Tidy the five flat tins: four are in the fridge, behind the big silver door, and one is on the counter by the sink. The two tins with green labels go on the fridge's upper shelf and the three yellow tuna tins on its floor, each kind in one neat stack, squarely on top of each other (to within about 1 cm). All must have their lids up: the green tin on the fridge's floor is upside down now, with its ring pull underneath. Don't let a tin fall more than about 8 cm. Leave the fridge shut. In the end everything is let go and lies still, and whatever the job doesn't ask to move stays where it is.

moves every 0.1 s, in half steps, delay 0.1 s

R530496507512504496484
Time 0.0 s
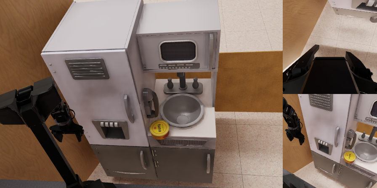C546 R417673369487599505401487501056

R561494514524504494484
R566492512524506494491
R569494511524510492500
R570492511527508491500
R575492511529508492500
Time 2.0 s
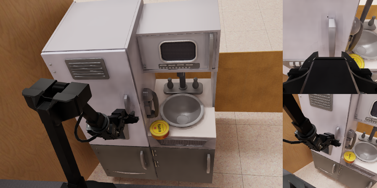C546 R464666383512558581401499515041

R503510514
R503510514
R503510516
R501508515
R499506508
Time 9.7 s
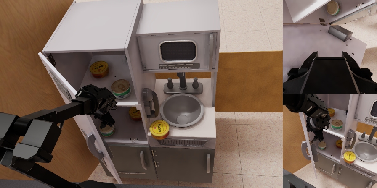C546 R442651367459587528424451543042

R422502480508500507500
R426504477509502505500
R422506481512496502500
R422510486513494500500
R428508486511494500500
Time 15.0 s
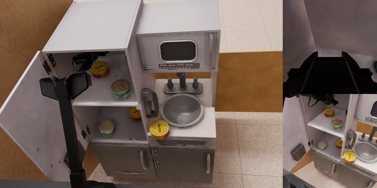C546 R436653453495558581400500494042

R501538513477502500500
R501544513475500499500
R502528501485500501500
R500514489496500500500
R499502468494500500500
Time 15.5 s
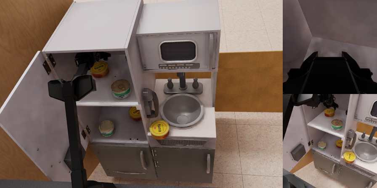C546 R435662455495572569400500494042

R497508445485500499500
R493504433483498500500
R489502427485496499500
R492502424487498500500
R494502423487498500500
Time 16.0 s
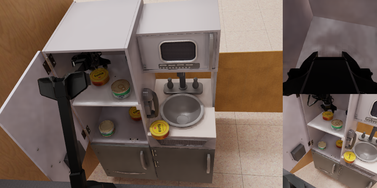C546 R436662440496580560400500494042

R494500430487498500500
R492500459494498500500
R490500464
R489500460
R489506455
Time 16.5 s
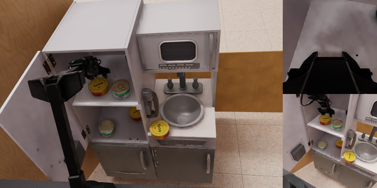C546 R437662428496583555400500494042

R490502464
R490502471
R491504478
R490502481
R491504479
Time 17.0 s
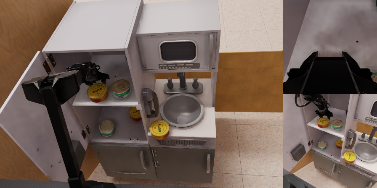C546 R437662421496583555400500493042

R491502479
R491504479
R492502482
R492502488
R492504493
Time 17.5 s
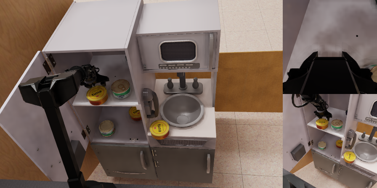C546 R437662418496583555400500493042

R492504493
R491502495
R491502495
R492504493
R493502495
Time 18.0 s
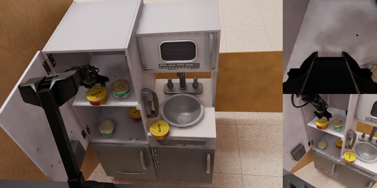C546 R437662418496583555400500493042

R494502498
R496502499
R496502499
hold
hold
hold
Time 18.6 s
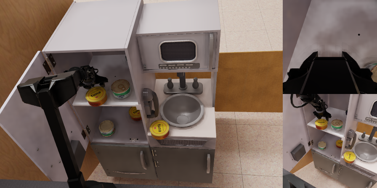C546 R436662417496583555400500492042

hold
R500500487500500500514
R503500474500500500514
R503500480500500500508
R504496495
R503490516
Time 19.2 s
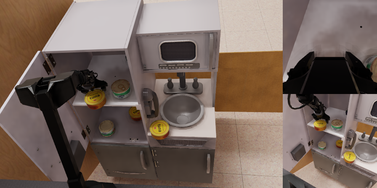C546 R436664413495584554400500492055

R503488527504500500500
R504462525506500500500
R503442514
R502452505512492496500
R500466504522482491500
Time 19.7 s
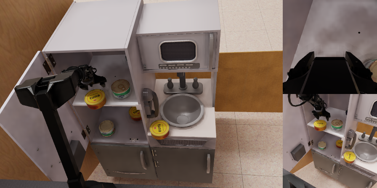C546 R435659416495583555400501491055

R494484493524476488500
R488494485523474485500
R484494481523472483500
R483494477523472483500
R483498470523476483500
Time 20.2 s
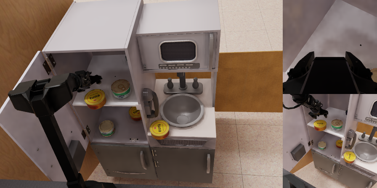C546 R432657413491572569407518469055

R486498469524476481500
R491502467523478479500
R495502466521480478500
R502502467520480475500
R506504468521484474500
